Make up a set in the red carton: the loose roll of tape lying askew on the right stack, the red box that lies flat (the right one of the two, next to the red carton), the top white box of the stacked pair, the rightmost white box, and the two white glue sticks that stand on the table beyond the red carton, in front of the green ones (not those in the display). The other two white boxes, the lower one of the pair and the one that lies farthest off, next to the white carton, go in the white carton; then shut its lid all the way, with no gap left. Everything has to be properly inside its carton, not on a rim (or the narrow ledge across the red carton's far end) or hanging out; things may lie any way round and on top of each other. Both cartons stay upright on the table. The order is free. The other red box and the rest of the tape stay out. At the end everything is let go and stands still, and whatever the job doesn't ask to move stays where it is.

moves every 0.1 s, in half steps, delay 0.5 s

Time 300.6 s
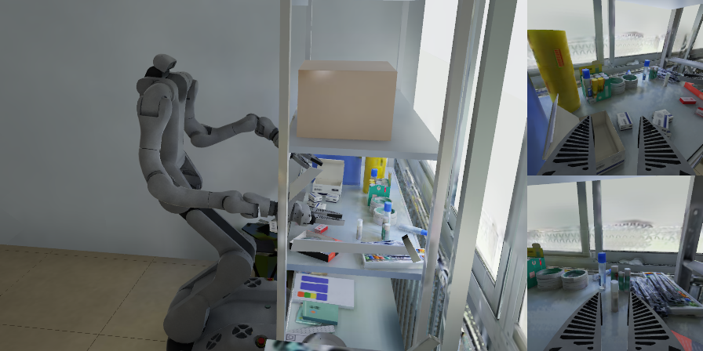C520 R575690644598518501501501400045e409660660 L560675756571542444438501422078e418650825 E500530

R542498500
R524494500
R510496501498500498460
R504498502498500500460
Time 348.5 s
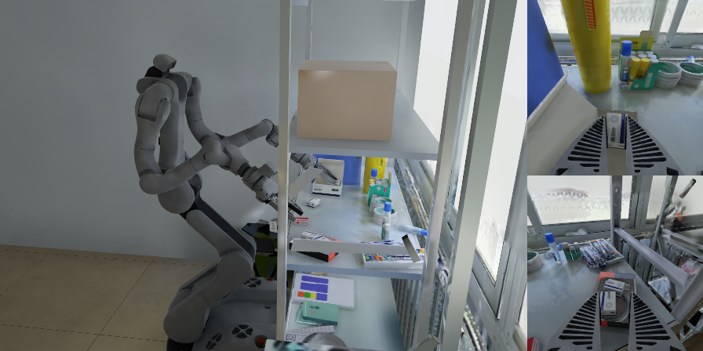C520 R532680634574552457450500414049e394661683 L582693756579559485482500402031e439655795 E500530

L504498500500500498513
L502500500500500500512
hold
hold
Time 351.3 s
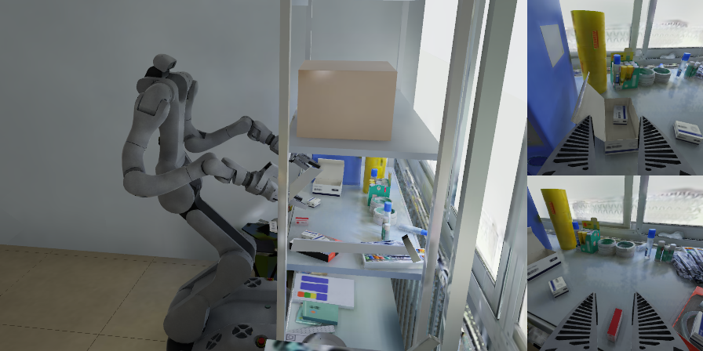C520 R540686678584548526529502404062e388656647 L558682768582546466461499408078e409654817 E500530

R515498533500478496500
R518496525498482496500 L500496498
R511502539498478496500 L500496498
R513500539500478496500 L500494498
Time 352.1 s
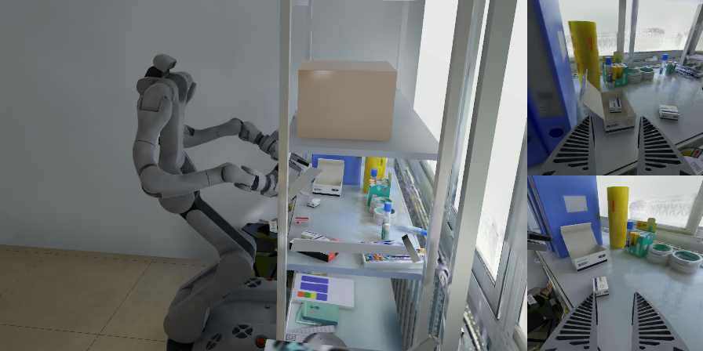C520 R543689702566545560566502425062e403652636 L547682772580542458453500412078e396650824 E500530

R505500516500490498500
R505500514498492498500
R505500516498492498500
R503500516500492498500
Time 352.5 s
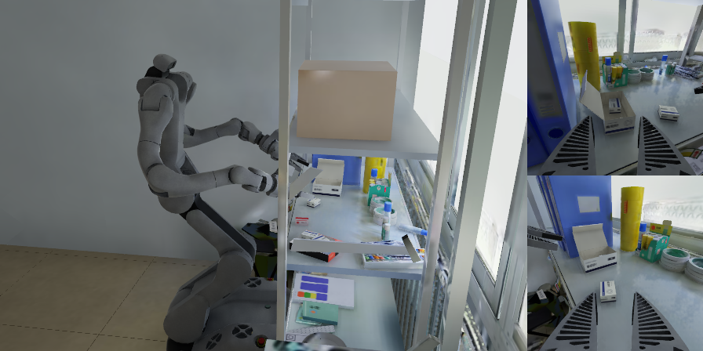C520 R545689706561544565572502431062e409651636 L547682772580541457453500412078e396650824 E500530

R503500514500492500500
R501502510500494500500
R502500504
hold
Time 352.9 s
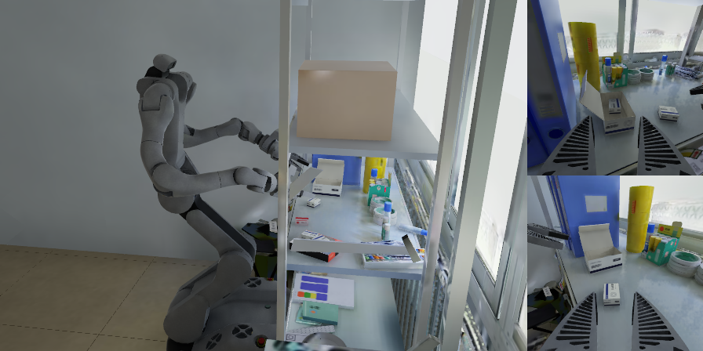C520 R545689709558544569576501435062e413650636 L547681772580541457453500412078e396650824 E500530

R498502504
R498504504
R498504502
hold
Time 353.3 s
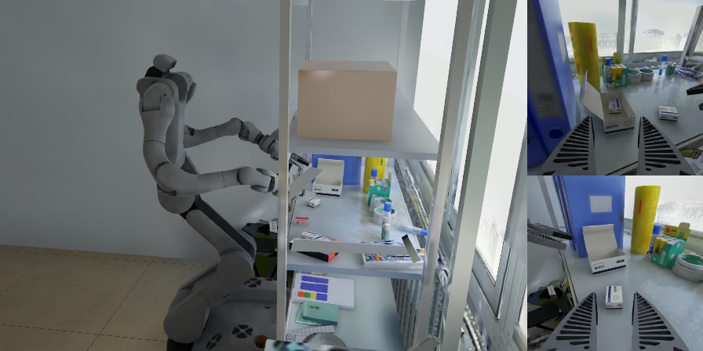C520 R546689711555544571578501438062e415650637 L547681772581541457453500412078e396650824 E500530

hold
hold
R512514519
R527526536
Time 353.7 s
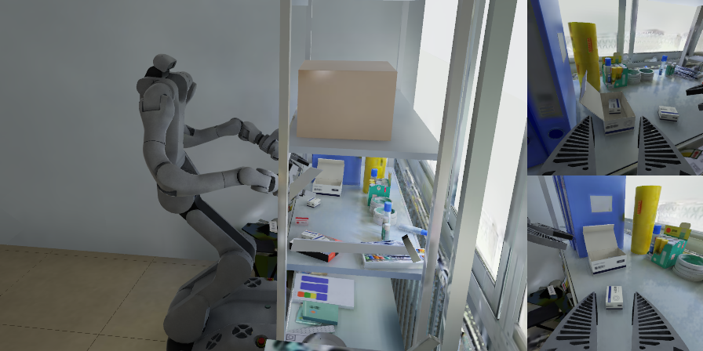C520 R546689711555544571579501438062e416650637 L547681772581541457453500412078e396650824 E500530

R538526543
R542522543
R537526539
R533530535
R524520520
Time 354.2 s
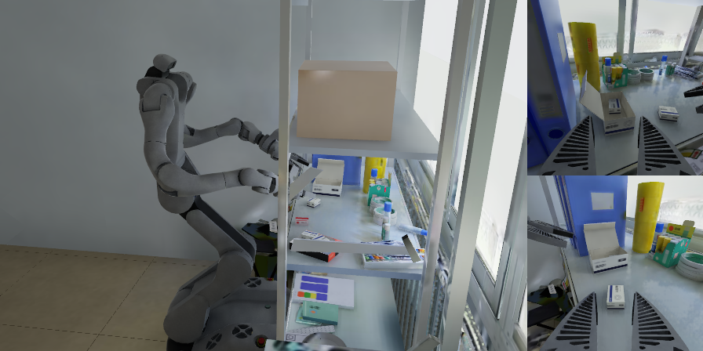C520 R547693715554545571579501439062e418651640 L547681772581541457453500412078e396650824 E500530

R515508511
R508502503500500498460
R502500500500500500460
R502498498500500500460
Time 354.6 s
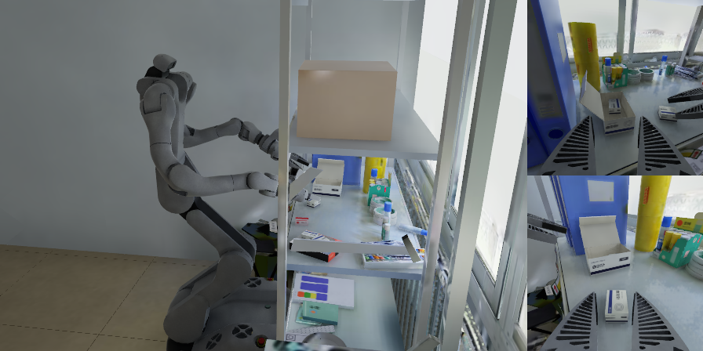C520 R554700723555544571579501439062e423653646 L547681772581541457453500412078e396650824 E500530

R500500500500500500469
R500500500500500500469
R500500500500500500469
R500478500
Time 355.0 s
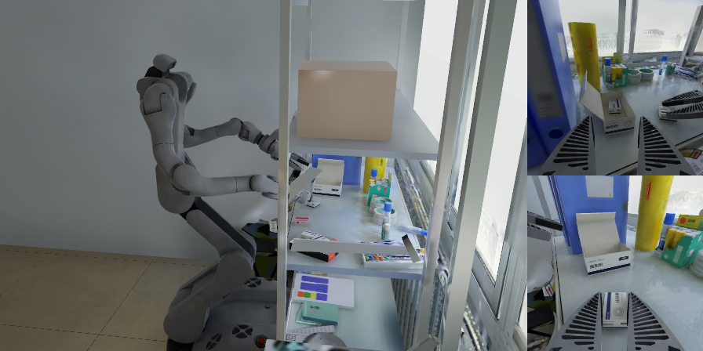C520 R555701724555544571579501439032e425653649 L547681772581541457453500412078e396650824 E500530

R498456500
R500440498
R498440498
R496440498
R496440498
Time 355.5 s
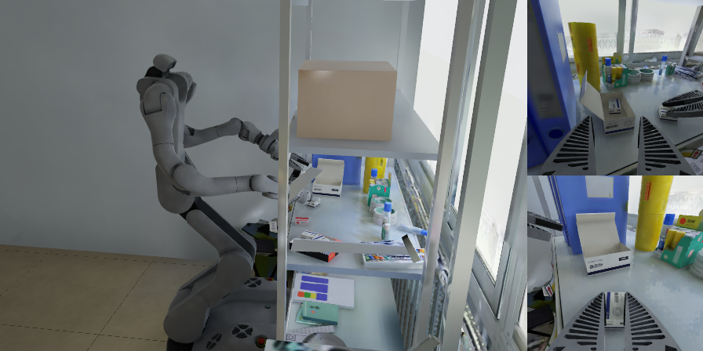C520 R555700724554544571579500439032e426653648 L547681772581541457453500412078e396650824 E500530

R498464498
R500486500
R502496500
R502494500
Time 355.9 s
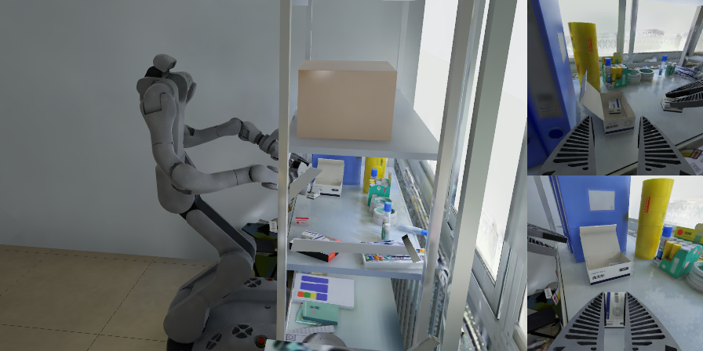C520 R555688724554544571579500439032e426652646 L547681772581541457453500412078e396650824 E500530

R500496500
R500496500
R502496498
hold
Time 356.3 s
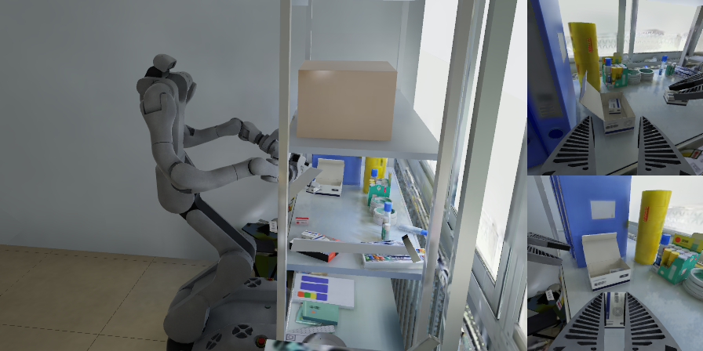C520 R554684724555544571579500439032e426651644 L547681772581541457453500412078e396650824 E500530

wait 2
R510500527500494500490
R521500554500488500490
R528494570500486500490
R534488569500486498490
R534490571498484498490
R534490569498484496490
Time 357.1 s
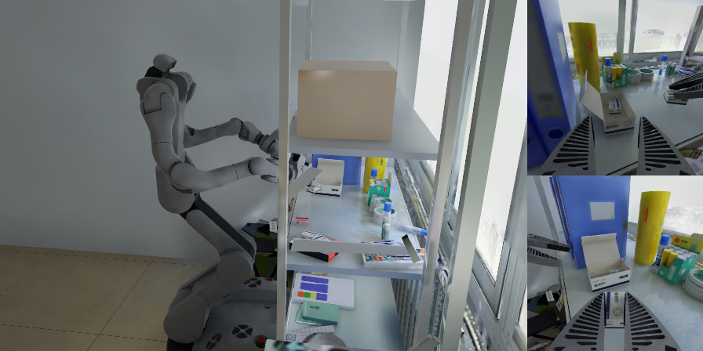C520 R555684725554544572580501440032e428650646 L547681772581541457453500412078e396650824 E500530

R534488569500486496490
R532490572500486498490
R530492572500484498490
R532490572498484498490
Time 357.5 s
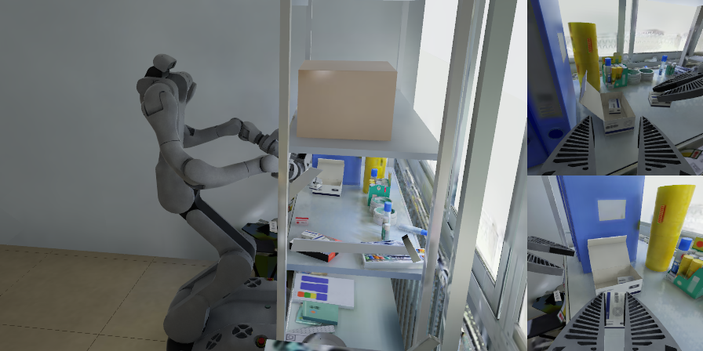C520 R559685739545545577585502448032e439648653 L547681772581541457453500412078e396650824 E500530

R520490545498490498490
R517500539500492498490
R513522537498492498490
R511520535498492498490
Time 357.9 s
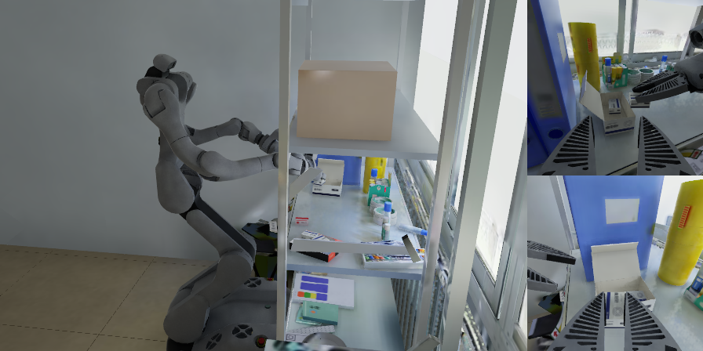C520 R565684752538545581590502457032e450643662 L547681772581541457453500412078e396650824 E500530

R506518522
R501524508
R496526504
R494522504
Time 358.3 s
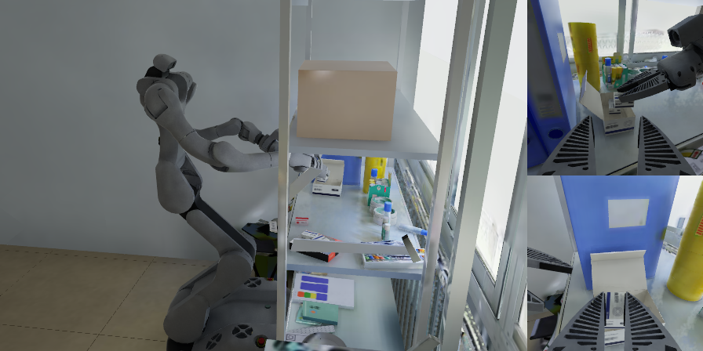C520 R569686761533545583592502462031e458637671 L547681772581541457453500412078e396650824 E500530

R494518504
R496518502
R496516502
R496512502
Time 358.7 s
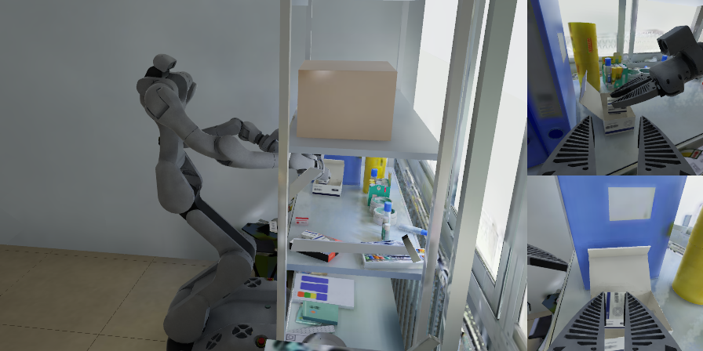C520 R570690763532545583593502463031e460633677 L547681772581541457453500412078e396650824 E500530

R494512502
R494512502
R494510502498498498519
R496506502498498498519
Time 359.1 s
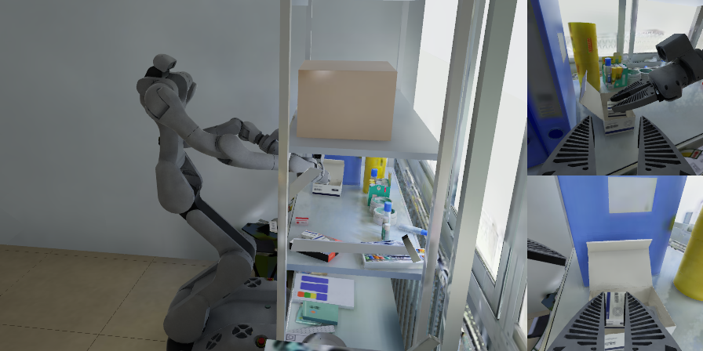C520 R570693763533545583593502463031e461633679 L547681772581541457453500412078e396650824 E500530

R496504502498498498517
R496506500
R496506500
R496508500
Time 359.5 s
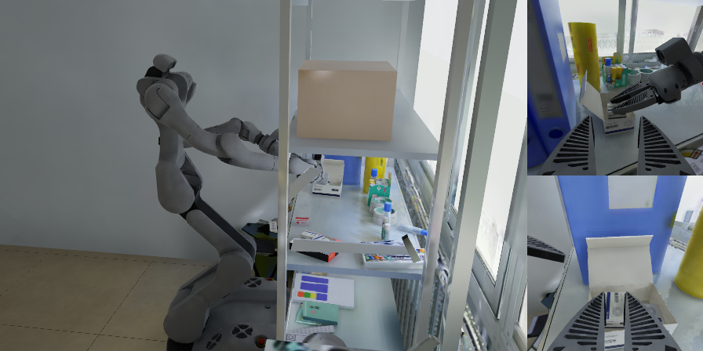C520 R570694763532545583593502463032e461632680 L547681772581541457453500412078e396650824 E500530

R496504500
R498504500
R498504500
R498504500
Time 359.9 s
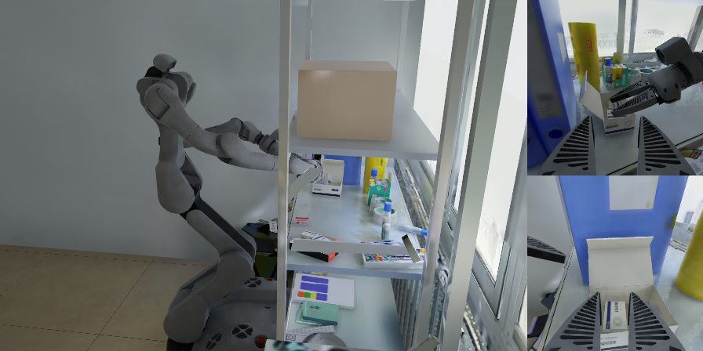C520 R570694763532545583593501463048e461632680 L547681772581541457453500412078e396650824 E500530

hold
hold
hold
R498480500500500500490
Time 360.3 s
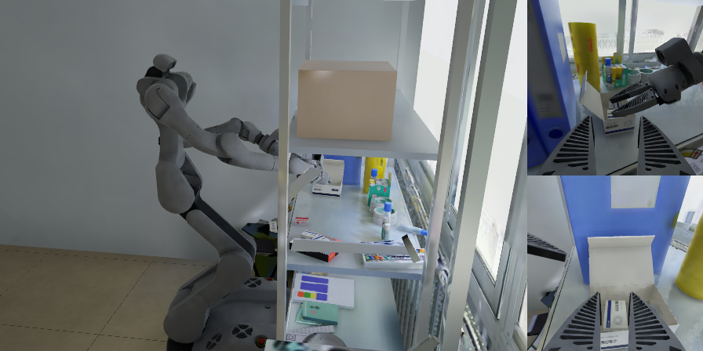C520 R570695763532545583593501464048e461632680 L547681772581541457453500412078e396650824 E500530

R498462498500500500490
R499456490500500502494
R501456488
R495470466502506502500 L514512499498498496531
R489488443502508502500 L528524498497498492531
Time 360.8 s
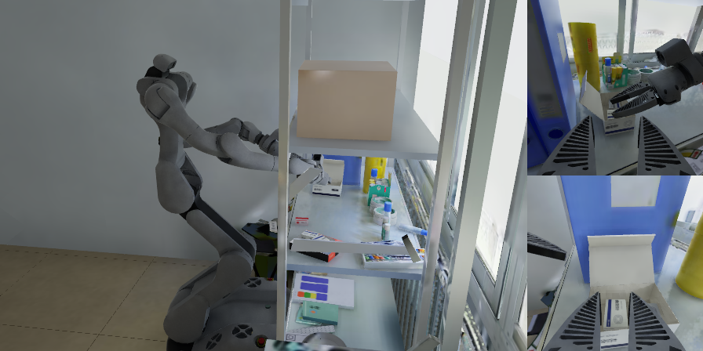C520 R569693764532545583593500464043e461633679 L547681772581541457453500412078e396650824 E500530

R484506425500510502500 L534532497495498492517
R486504425502512502500 L536530499495496490500
R486504427502512502500 L522518500498498494500
R484504427500510504500 L510508501
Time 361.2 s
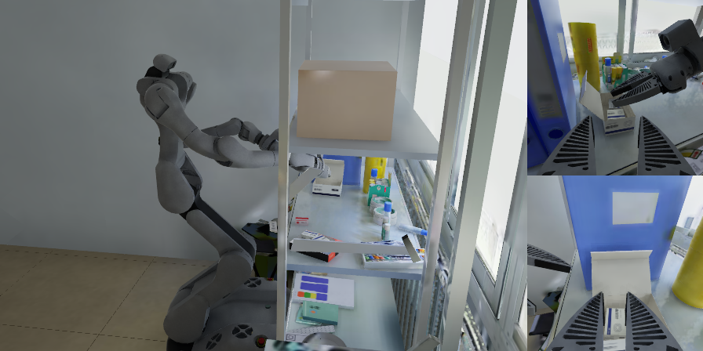C520 R569684761533545583593499464037e458636672 L548682772581540457453500412092e396651823 E500530

R484502427500510502500
R486502427500510502500
R484504427502510502500
R484502427502510502500
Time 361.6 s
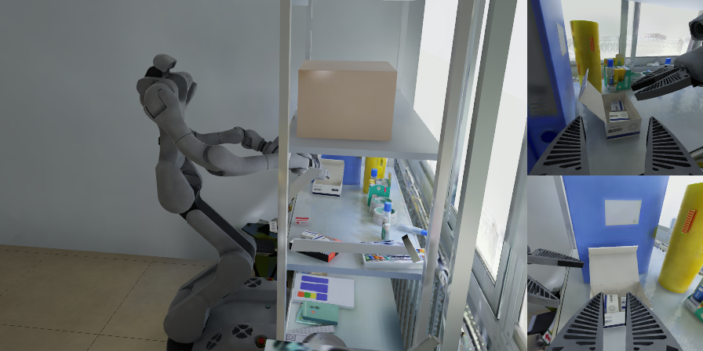C520 R567684747538545581590499457037e452641661 L554687771584534457454500411108e398652821 E500530

R484504427500510502500
R484504429500510502500
R484502429500510502500
R482502429500510504500
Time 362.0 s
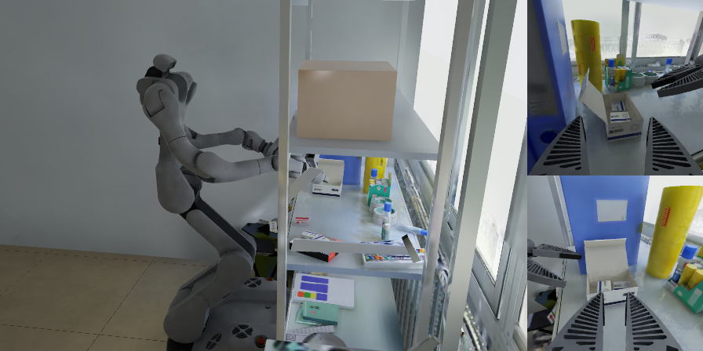C520 R565683734543545578587500452037e444644652 L554687771584534457454500411108e398652821 E500530

R484502427502510502500
R484504429502510502500
R489504459500506502500
R491500465500506502500
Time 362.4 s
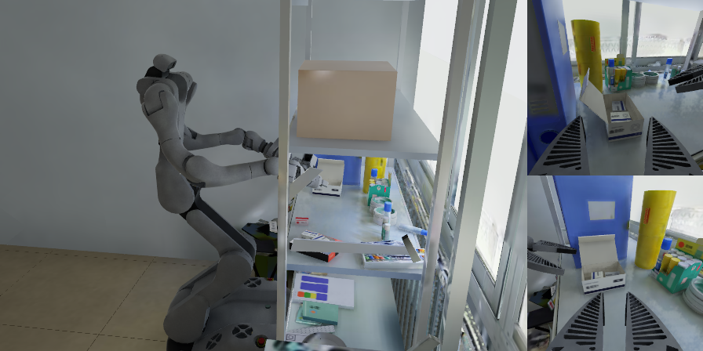C520 R562683720548545575584499446037e437646645 L554687771584534457454500411108e399652821 E500530

R491496459502506502500
R490500455502506502500
R492502475
R493498483502502500500
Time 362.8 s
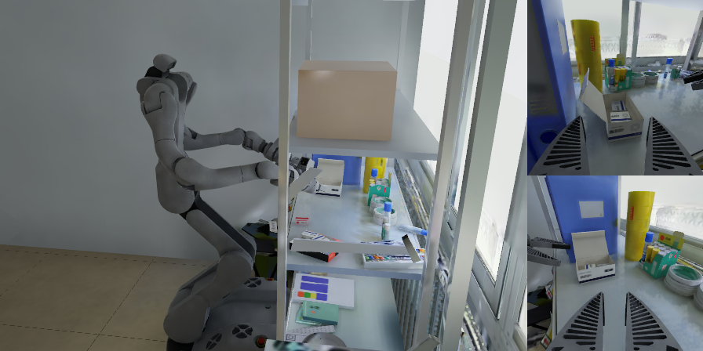C520 R560684708552546572581500441037e431646639 L554687771584535457454500411108e399652821 E500530

R494494480
R494494478502502500500
R495494482
R495496486502502500500
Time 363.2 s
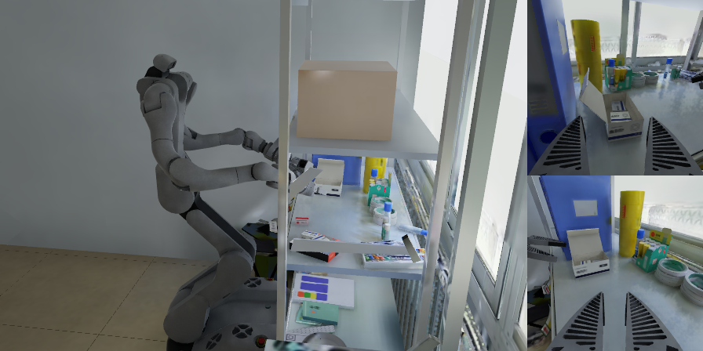C520 R559684700555546570579500438037e428646636 L554687771584535457454500411108e399652821 E500530

R497494488
R497494488502502500500
R497494486
R497496490502502500500
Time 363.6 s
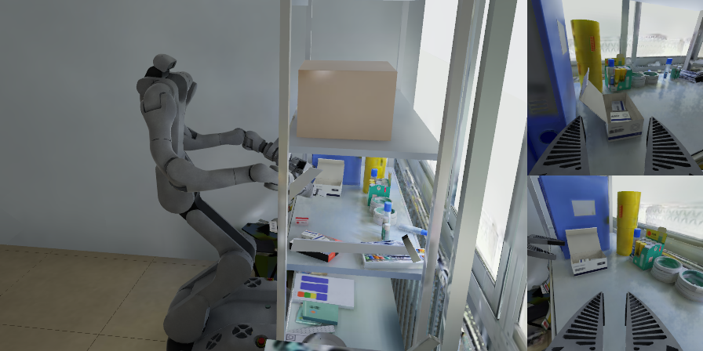C520 R558684696556546569578500437037e426646635 L554687771584535457454500411108e399652821 E500530

R498496496
R500494500
R500492500
R502492498
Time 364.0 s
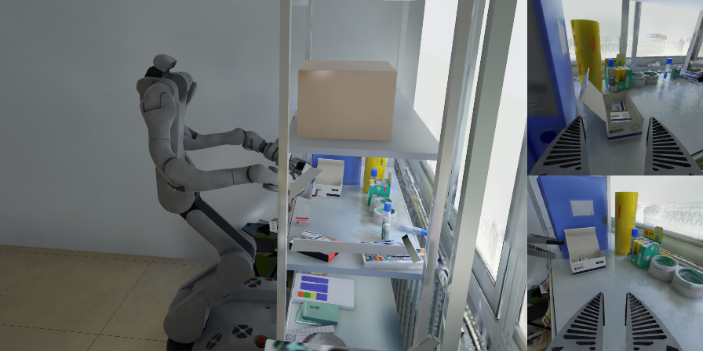C520 R558684694556546569577500437037e425645634 L554687771584535457454500411108e399652821 E500530

R502494498
hold
hold
hold
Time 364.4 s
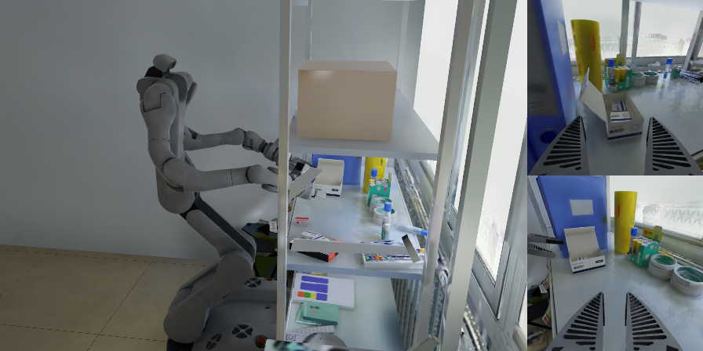C520 R557684694557546569577500436037e425645634 L554687771584535457454500411108e399652821 E500530

hold
hold
L525500492
L551502486
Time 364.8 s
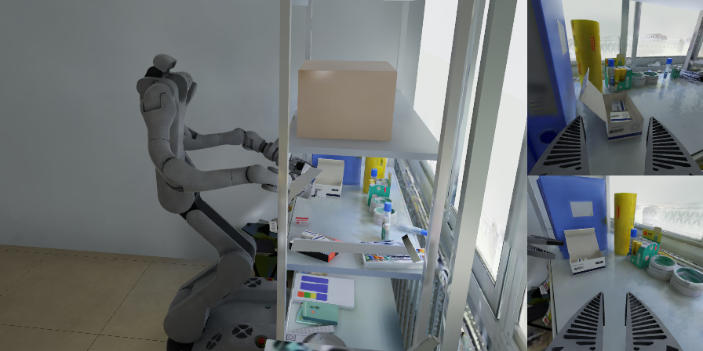C520 R557683693557545569577501436037e425645634 L554687771584535457454500411108e400653820 E500530

L544484474
L523470464
L500468450
L489474445
L483494441
L481510441
L496520448
